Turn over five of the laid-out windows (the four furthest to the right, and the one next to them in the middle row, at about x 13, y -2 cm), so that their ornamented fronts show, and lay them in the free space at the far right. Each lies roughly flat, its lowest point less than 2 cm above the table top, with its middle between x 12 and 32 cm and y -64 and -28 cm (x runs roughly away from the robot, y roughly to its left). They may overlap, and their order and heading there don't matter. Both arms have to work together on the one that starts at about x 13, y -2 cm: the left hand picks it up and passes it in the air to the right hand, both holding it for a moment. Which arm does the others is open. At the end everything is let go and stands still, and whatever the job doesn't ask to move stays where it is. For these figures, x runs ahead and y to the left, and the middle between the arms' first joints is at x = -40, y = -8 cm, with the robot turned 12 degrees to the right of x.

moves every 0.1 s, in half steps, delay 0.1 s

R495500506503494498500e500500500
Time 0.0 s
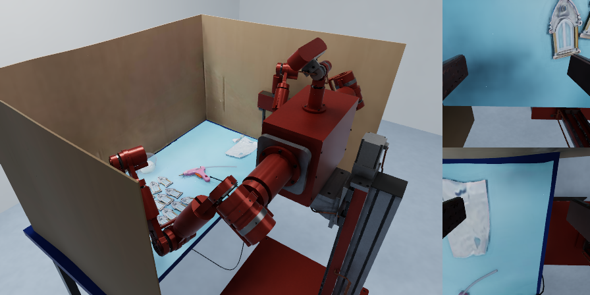C534 R562701585500600501580501440094e559676544 L427713427503600498557500582094e458686401

R474496522510476497500e499500496
R445498540518456494500e499502491
R414500548526438491500e499504486
R377506542529424492500e502506482
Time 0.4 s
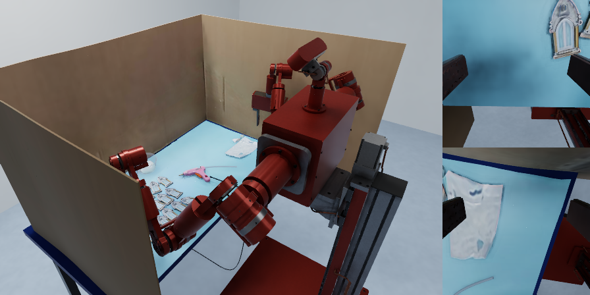C534 R554702592503599511592502461094e559677543 L427713427503600498557500582094e458686401

R348514522525416494500e502508482
R327526490522412496500e502508482
R322540456517414500500e503508480
R333552426508420501500e503508483
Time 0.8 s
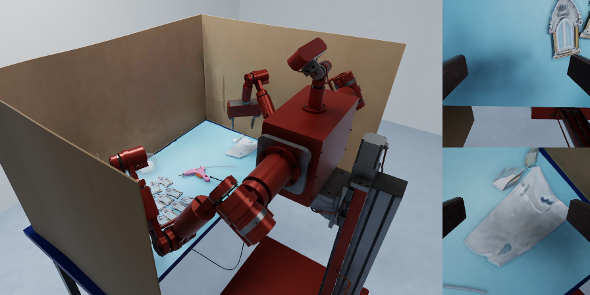C534 R520708594494596528597499524094e560679539 L427713427503600498557500582094e458686401

R358556410503432500500e501506484
R389554408500444503500e502504486
R424542422498460504500e502504489
R459522451498478501500e499500496
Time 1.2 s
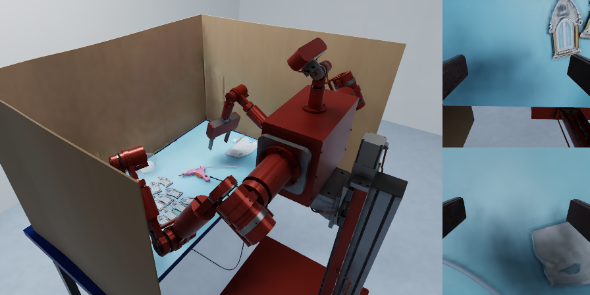C534 R493721576480595523575500566094e561681536 L427713427503600498557500582094e458686401

R483502483500492500500e497496500
R494492499
R496490501
R496490501
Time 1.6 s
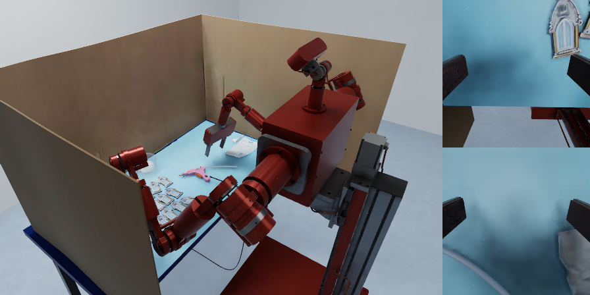C534 R490725571479596521570500571094e562682535 L427713427503600498557500582094e458686401

R497490502
R497490502
R497494500
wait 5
L501502504e501500502
L507506517498496501500e505502506
L513510532498492501500e509502516
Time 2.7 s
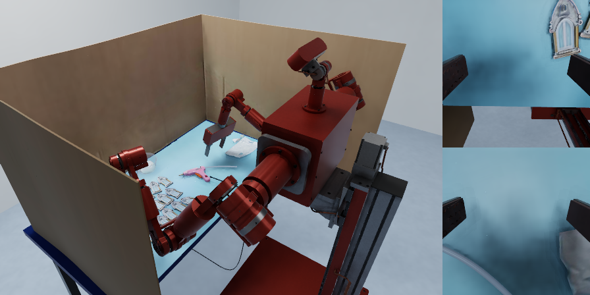C534 R489724571479595521570500572094e562682535 L427713427503600497556501583094e459686401

L520516548497490502500e514502522
L528520559495488504500e517502527
L536524570497488502500e521502532
L543524580496486505500e524502537
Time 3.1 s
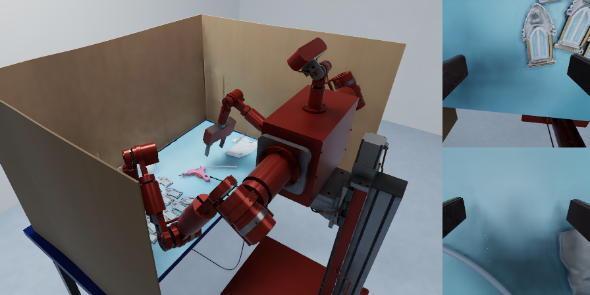C534 R489724571479595521570500572094e562682535 L432717438502600495549504587094e462686406

L549524585497484507500e529502540
L556524588499482508500e532502541
L562520589501482512500e532500541
L565516589504484512500e534498540
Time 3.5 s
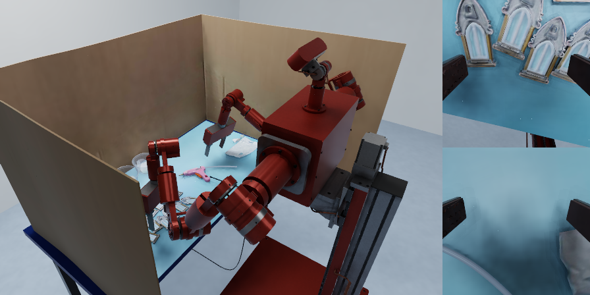C534 R489724571479595521570500572094e562682535 L444722457496600493536508593094e468686415

L567514585505484511500e534496540
L567510582508486511500e534494537
L565508576508486511500e533494535
L563504566507488510500e531492532
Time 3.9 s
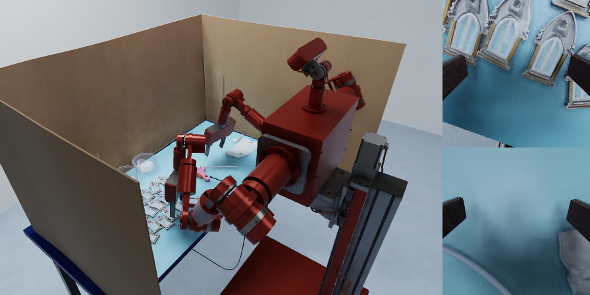C534 R489724571479595521570500572094e562682535 L456724473489599496525506597094e474686422

L555502556509490509500e527492527
L544500547507490507500e521494519
L533500533506494505500e516496515
L518498519505498504500e509500506
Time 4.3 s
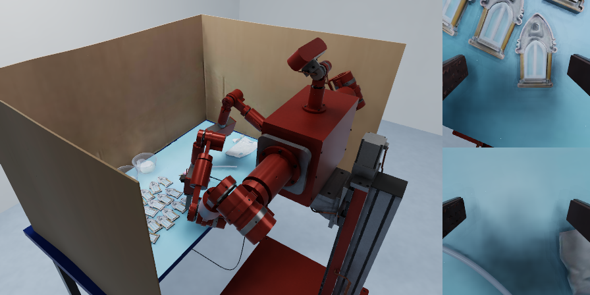C534 R489724571479595521570500572094e562682535 L468725486482598501515502599094e480684429

L506500505e502500503
hold
hold
hold
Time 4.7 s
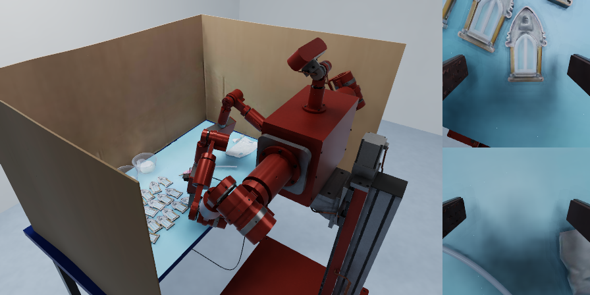C534 R489724571479595521570500572094e562682535 L470725488481598502514501599094e481684429

hold
R499500498 L500506503500500500460
R496500495498500501500 L499510506500498500460
R494500495498500504500 L499512506500498500466
R494500495e508508529 L497512507500500500483e483494497
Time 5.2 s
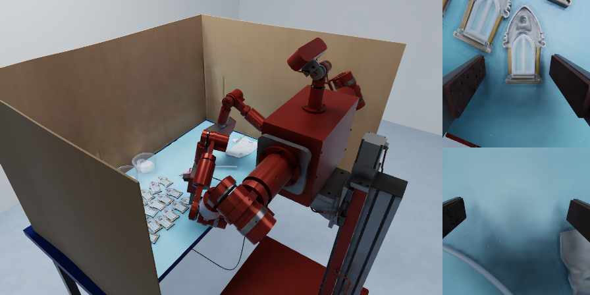C534 R489724570478595521570500572094e562682535 L470726489481598502513500599056e481684429

R495500494498498501500e509508536 L497512507500500500493e480492497
R498502497498498501500 L497512507
R496500495498498504500 L500512503
R495500494 L500512500
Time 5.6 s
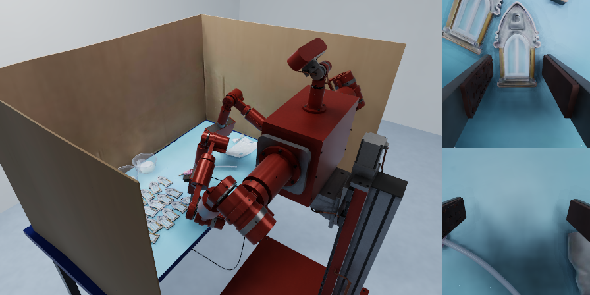C534 R487723569475595519569503573094e563682539 L470729491481598503513500599046e479683429

R494500495497500502500e505504524 L500512500
R494500495497500502500e508504529 L500512500
R498500497498498504500 L500506500500500500480
R496500495 L500502500500500500480
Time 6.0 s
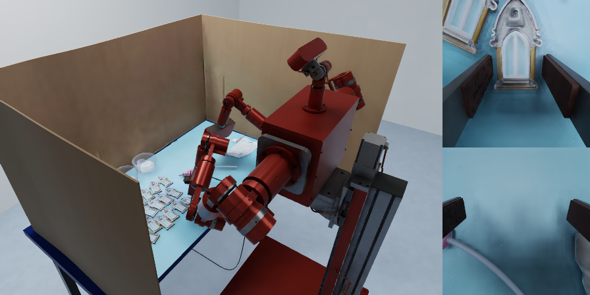C534 R486723567473595517568506573094e564683542 L470731491481598503514500599040e479684428

R496502495498498504500 L500502500500500500491e489494498
R495500494e508504519 L500500500500500500491e489494498
R493494490495498506500e506502523 L499490498500500497491
R489484488493496510500 L500480500504498495490
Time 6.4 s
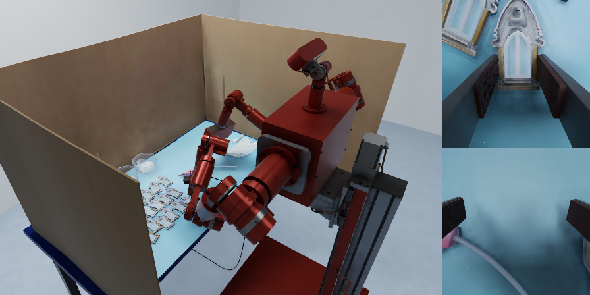C534 R485723566470594514567510574094e565684543 L470731491481598503513499599034e478683428

R488482487493496510500 L500474510514494485490
R488480487493494510500 L498472518521492475490
R487480485489494513500e508504519 L496474525522490472490
R485480483488494514500e512506521 L495474531522490472490e459492478
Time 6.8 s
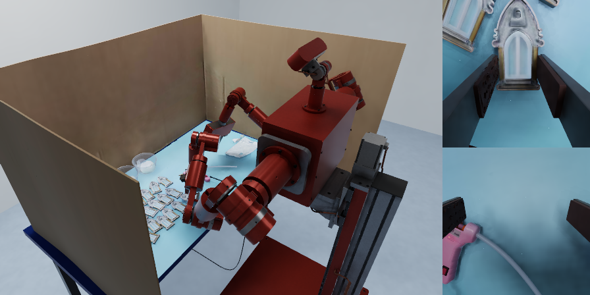C534 R483719564463592509563518575094e566685544 L470727492492599511509490599034e476684426

R487480485489494515500 L496472532523490474490e454490474
R485480486489494515500 L492472530523490474490
R485480483489492515500 L495472531524490472490
R484480482487492517500 L495472531523490474490
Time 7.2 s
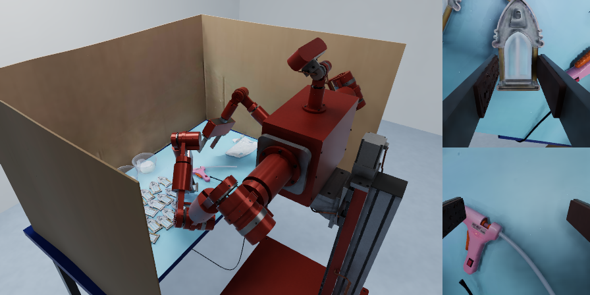C534 R479714560451587498556533576094e568687547 L469720500513594530495470595035e469683421

R485480483487492517500e517510513 L496472532522490472490e472498476
R485478483487492517500e518510514 L496472532523490471490e470498472
R489482488489494515500 L494474526520492476490
R491486487491494514500 L498478521516494481490
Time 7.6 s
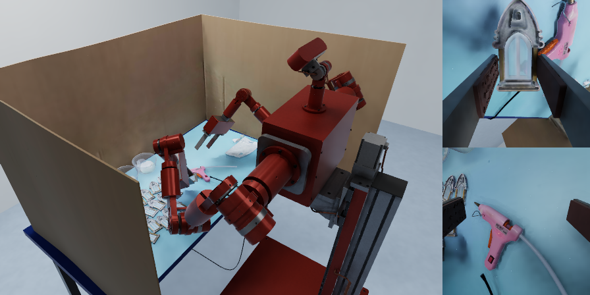C534 R476709556441580487546547576094e571688549 L468714507529583548481456588035e466684417

R489486488491494511500 L498480521514492482490
R494492495495498506500 L499488513507496490490e484498485
R492498489491496511500 L501488514512496486490e484502477
R486498481484490522500e528520502 L498484521521492475490
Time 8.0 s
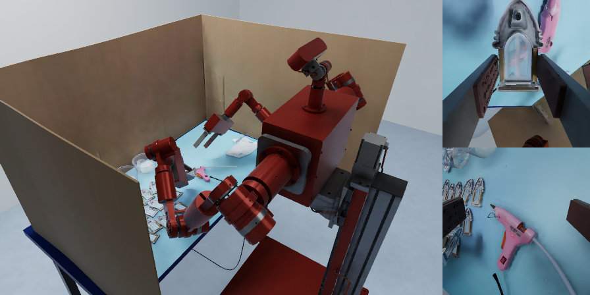C534 R474706554435573480538555574094e573690548 L467711511536574557472451582035e466685414

R484490482482490523500e525518504 L497478527523490471490
R485482483484492519500 L497472530522490472490
R485478483485490521500 L495470531522490472490
R485478483484490522500 L496468532523490471490
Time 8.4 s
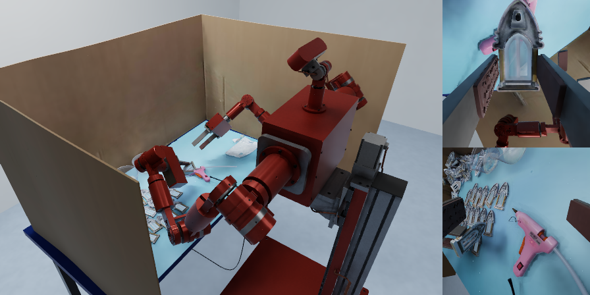C534 R471704551427560469525567570094e577693548 L466707516543559569457446573035e467688411

R487478482482490523500 L496468532523490471490e503508490
R487478482482490523500 L496466532523490471490e503506490
R485478483482490523500 L493466532524490472490
R484476482482490523500 L493468532523490474490
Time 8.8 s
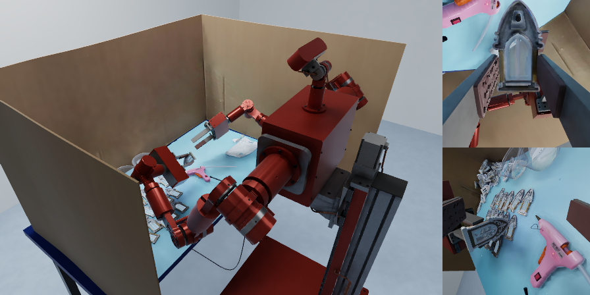C534 R467699547420540455505579561094e579694546 L465700524548532582439445557034e470690411

R487476482481490521500 L497468530522490472490
R488478484482490523500 L497466530523490471490
R488478487485492521500 L494466526523490471490e507502503
R489478488486492518500 L495466524523490471490e504502499
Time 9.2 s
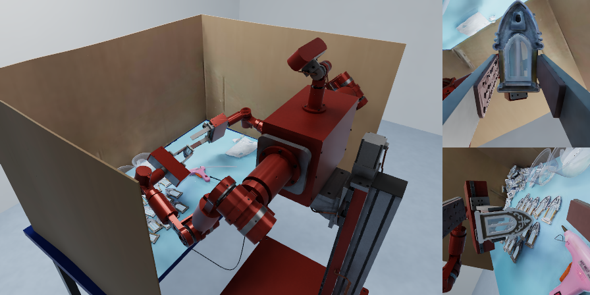C534 R465694543419520445486585550094e578694545 L464694530545507589424451542034e475691413

R493482490488494514500e495494511 L497474517520492476490
R495484494490496510500e498496511 L494480512515494479490
R496492495496496505500 L497486507507498490490
L498492501
